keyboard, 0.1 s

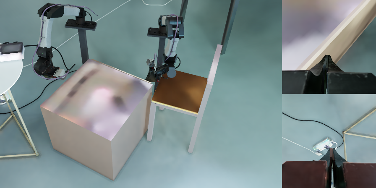R -558 1386 1416, 3 100 8, -25 9 -96, 0. L 81 1367 1394, -91 35 -22, -22 4 97, 0. Camera 1802, 3 73 68, 100 -4 0

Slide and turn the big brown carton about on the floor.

L> w1
